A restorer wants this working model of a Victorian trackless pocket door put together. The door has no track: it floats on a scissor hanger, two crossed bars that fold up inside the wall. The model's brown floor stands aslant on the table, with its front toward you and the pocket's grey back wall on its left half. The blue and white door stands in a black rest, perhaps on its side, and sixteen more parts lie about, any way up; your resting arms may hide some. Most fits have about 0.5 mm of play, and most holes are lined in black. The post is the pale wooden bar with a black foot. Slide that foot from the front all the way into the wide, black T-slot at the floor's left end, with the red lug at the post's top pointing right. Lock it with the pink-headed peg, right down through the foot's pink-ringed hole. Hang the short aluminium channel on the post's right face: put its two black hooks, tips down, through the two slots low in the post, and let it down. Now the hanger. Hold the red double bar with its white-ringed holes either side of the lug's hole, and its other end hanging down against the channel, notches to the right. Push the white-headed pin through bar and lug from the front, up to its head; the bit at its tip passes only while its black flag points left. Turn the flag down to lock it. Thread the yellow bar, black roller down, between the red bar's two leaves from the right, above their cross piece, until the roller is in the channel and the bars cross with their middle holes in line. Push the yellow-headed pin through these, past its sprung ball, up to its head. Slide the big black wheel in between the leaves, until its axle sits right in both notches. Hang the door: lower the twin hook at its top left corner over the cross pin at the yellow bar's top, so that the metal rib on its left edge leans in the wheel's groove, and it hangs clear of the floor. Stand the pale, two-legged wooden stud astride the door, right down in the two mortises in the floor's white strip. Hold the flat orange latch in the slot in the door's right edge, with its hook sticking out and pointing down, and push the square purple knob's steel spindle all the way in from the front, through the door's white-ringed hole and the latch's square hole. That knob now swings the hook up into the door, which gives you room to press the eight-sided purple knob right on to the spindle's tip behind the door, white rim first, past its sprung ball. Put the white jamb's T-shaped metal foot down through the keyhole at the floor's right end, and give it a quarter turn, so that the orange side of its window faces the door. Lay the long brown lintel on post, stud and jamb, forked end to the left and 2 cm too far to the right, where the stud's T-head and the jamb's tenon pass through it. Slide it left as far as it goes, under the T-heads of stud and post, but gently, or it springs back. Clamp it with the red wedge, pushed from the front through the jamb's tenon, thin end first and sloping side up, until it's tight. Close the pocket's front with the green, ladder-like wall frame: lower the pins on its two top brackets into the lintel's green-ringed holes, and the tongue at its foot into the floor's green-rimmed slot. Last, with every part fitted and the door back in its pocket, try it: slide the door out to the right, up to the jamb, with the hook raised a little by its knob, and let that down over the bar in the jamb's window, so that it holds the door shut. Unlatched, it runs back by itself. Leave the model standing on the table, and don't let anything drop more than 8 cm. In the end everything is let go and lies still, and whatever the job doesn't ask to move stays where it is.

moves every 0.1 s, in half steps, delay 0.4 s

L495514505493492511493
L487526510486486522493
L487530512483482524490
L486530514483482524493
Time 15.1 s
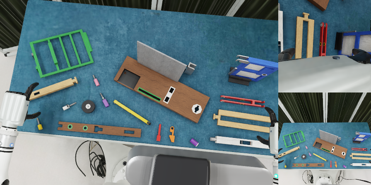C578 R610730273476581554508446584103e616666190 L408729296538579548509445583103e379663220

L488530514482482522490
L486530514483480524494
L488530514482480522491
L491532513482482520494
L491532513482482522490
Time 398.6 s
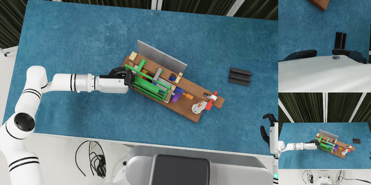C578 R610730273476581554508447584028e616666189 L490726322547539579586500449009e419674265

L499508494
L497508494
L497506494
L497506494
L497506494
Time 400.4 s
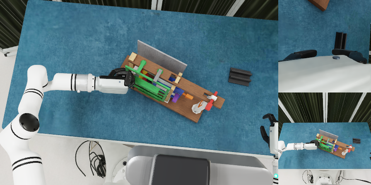C578 R610730273476581554508447584028e616667189 L490727322548539579585500448009e420676265

R463526492496512537500 L498504496498502500506
R465522494496514537500 L498504496500500502508
R465518496494514537500 L496504496500500502507
R467514496492512537500 L479500478500500500505
R471512497492512537500 L467494460500498498500
R475508497490512535500 L448498466489488493500
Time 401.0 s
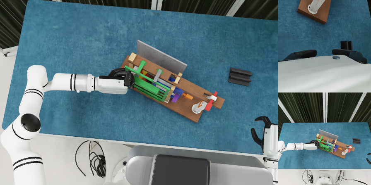C578 R602735271459573555530454584028e616670187 L490727321548539578585500448012e419676264

R477506497490512535500 L437500481482480486500
R483502496488512534500 L438500489480476480500
R488502497486512534500 L443498491479476478500
R490498497484510534500 L443498493479476478500
R492498497484510532500 L444498490479476478500
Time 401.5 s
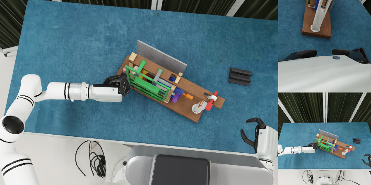C578 R595738270443561555551474582028e615670186 L482727313546542578588491453014e410672260

R496498496483510530500 L444498490479478478500
R496498496481508530500 L445498492479478478500
R496498496479508531500 L445498492479476478500
R498498496479508531500 L446498490477476479500
R498502496479510529500 L443498491480476480500
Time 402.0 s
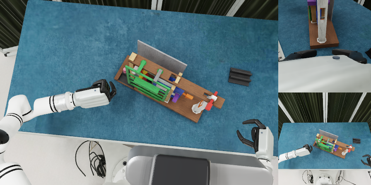C578 R592738269431548554564505577028e616659189 L468728310539550577591465477014e399677251

R498504496479508527500 L443498491480476480500
R494506497477508529500 L443500491479478478500
R493510495475508527500 L443498493479478478500
R489520495475510525500 L443498491480476480500
R483526496475510523500 L443500491480476480500
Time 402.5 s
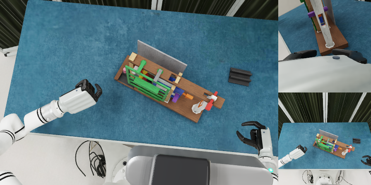C578 R591738268424538553564533569028e615647193 L456728307534558574586448501014e393679243

R468540498475512523500 L443502493480478482500
R456550501477514523500 L447500492482478482500
R462540502484510516500 L463500494489484489500
R458536505489508513500 L467500496489486491500
R451540510491512513500 L467500496487486489500
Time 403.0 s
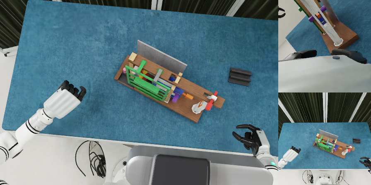C578 R588744267421532553560560552028e613641201 L443728304533565568572436527014e388679234

R435546510488514516500 L459500495486484488500
R455530507491510511500 L471500497491490491500
R453522512493512513500 L469500496491488491500
R446522518494520517500 L461500493486484488500
R442518517494516517500 L461502495486486488500
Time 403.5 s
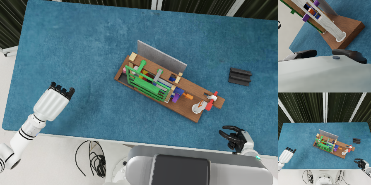C578 R576754269423528558556574538028e612647213 L435728302532569564560432543014e385678228

R444508519492516521500 L457502493484484486500
R443502525493522525500 L450502490480480484500
R437492528493524527500 L440502489478476482500
R441488525491524527500 L440504489478476480500
R447482528493524529500 L442504487478476480500
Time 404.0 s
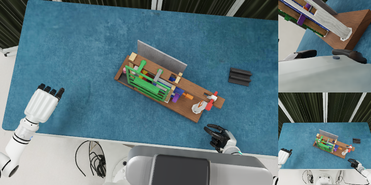C578 R565759273429521567550583526028e610655223 L428728301534572560546432556014e383675223

R449478528493524529500 L442504487478478482500
R453474528493522529500 L442504487478478482500
R451470530493522529500 L442504487478476482500
R459470529495522527500 L463504492487486489500
R465474524497518523500 L483502496496496498500
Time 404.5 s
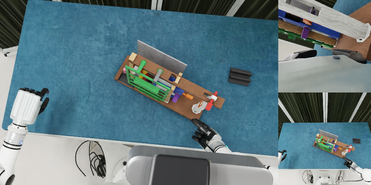C578 R551755280442510581532594511028e607657229 L415728298537577552521438576014e380670217

R470480518496514519500 L496502498
R481488510497508510500
R485490510499506508500 L496502498
R487492510497508510500
R485490510497508510500
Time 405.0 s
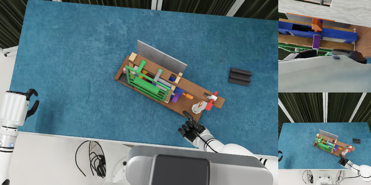C578 R542749286455503590512599503028e605657231 L408729296539578549509444583014e379665215

R487492508499506508500
R487492508499506506500
R487494508499506506500
R487492508499506508500
R491494505499504506500
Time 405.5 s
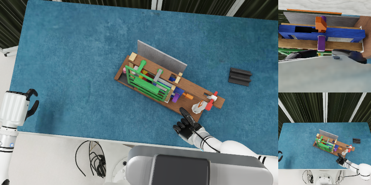C578 R539746288461501592505600501028e605657232 L408729296538579549509445583014e379665215

R496498502
hold
hold
hold
R495500513
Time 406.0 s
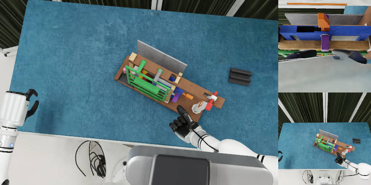C578 R537745289464500593501600500028e604658233 L408729296538579548509445583014e379665215

R492500521
R490502521
R491502511
R493502509
R493502511
R493502513
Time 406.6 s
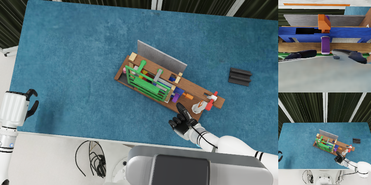C578 R536745293465500594500600500028e603657235 L408729296538579548509445583014e379665215

R493502509
R495502505500500500492
R496502504500498500492
R496500504500500500494
hold
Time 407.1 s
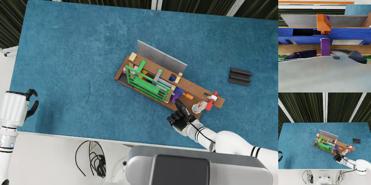C578 R535745296465500594500600500028e601657237 L408729296538579548509445583014e379665215

R498500500500500500482
R498502498500498500483
R498502498500498500491
R498502498500500500491
R498500498498500500491
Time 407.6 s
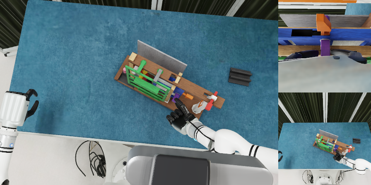C578 R534745297465500594500600500016e600657238 L408729296538579548509445583014e379665215

hold
hold
hold
hold
hold
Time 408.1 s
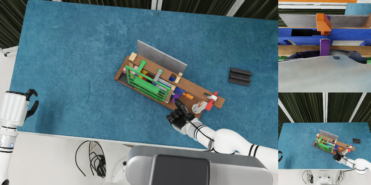C578 R534745297465500594501600500016e599656238 L408729296538579548509445583014e379665215

R504502496495500491491
R507502493490500481491
R513502490487500475491
R517502492487500475491
R519502492487502477491
R519502492487502479491
R517502492490502483491
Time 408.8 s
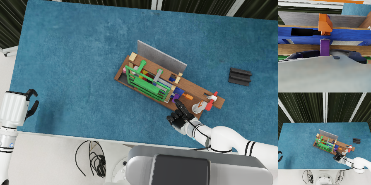C578 R535745296464509593511599495016e595651242 L408729296538579548509445583014e379665215

R519502492490502485491
R519502492490502483491
R521502489490504483491
R513502492495502491491
R506502497
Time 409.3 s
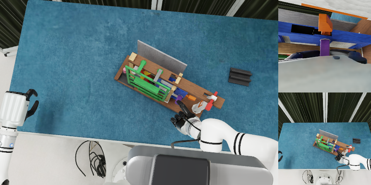C578 R538744294466523591526595486016e586643247 L408729296538579548509445583014e379665215

R504502500
R504502498
R504502498
R504502500
R504502500
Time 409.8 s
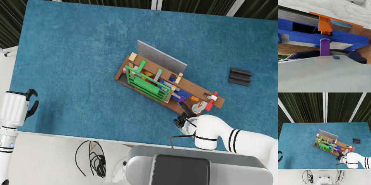C578 R540744293469528591533593482016e583641248 L408729296538579548509445583015e379665215

R504502500
R504502498
R504502498
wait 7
R507502495500500502491
R515502490503500506491
R523500487503500506491
R527500487
R529502487
R529502487
R527502487
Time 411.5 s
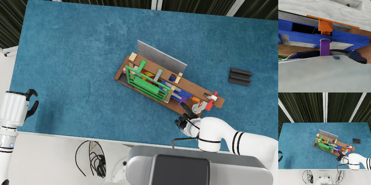C578 R542745292468526591530594484016e586641246 L408729296538579548509445583015e379665215

R523500487
R521500489
R519502492
R517502492
R513500492
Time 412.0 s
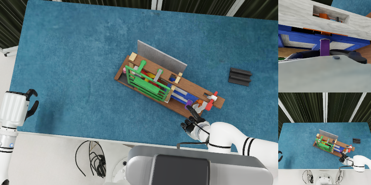C578 R547745289468526591530594484016e591640242 L408729296538579548509445583015e379665215

R513500494
R513500494
R512500497
R508500497
R506500499505502509491
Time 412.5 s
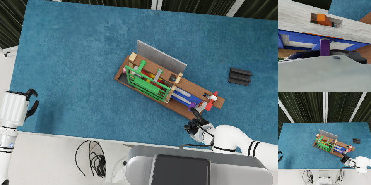C578 R550745287468526591530594484016e593640240 L408729296538579548509445583015e379665215

R506500499510502517491
R506500499512500519491
R504500500510500519491
R504500500510502519491
R506500499510502519491
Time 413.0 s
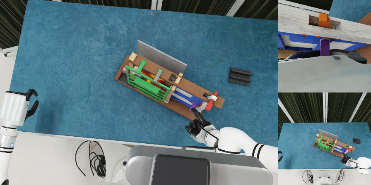C578 R551745287467521592524596487016e597641236 L408729296538579548509445583015e379665215

R504500500512500519491
R502500502512500519491
R502500502507500511491
R504500502
R504500504
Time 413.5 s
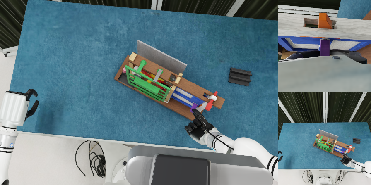C578 R551745286464506593507600496016e606647227 L408729296538579548509445583015e379665215

R504500504
R504500502
R504500502
R504500502
R504500502
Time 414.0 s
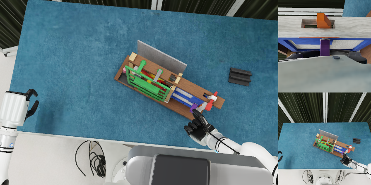C578 R551745287464501593501600499016e610651223 L408729296538579548509445583015e379665215

R504500502
R504500502
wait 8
R496500502
R494500503
R494500501500500500514
R494500501500500502505
R494500499
R494500499
R494500501
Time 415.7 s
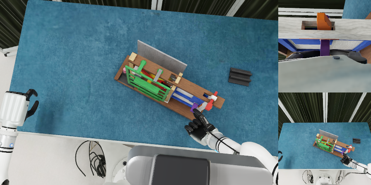C578 R552745287464501593503600500016e609651223 L408729296538579548509445583015e379665215

R494498501
R494498499
R496500498498500500510
R496500496498500500510
R498500496500500500513
R498498496500500502512
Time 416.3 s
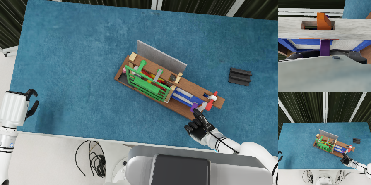C578 R551745287464501593502600500016e610651223 L408729296538579548509445583015e379665215

R505498475500498502509
R513496454500498502505
R532504446500500502511
R537508453502500502510
R538512461502500500507
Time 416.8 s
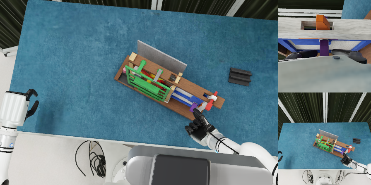C578 R552745285464502593502600499027e610651220 L408729296538579548509445583015e379665215

R527510469500500502513
R521506475500500502513
R518504482500500500508
R514504486
R511502491
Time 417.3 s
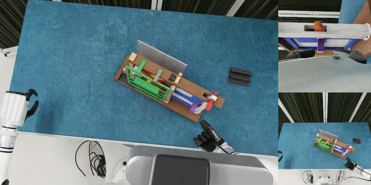C578 R561748273465502594502600499039e614650209 L408729296538579548509445583015e379665215

R509502493
R507500493
R507502491
R507502491
R504500496
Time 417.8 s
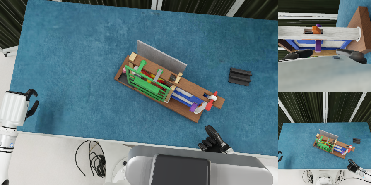C578 R565749270465502594503600498044e615650205 L408729296538579548509445583015e379665215

hold
R496496502
R496498502
R496498502
R494498501
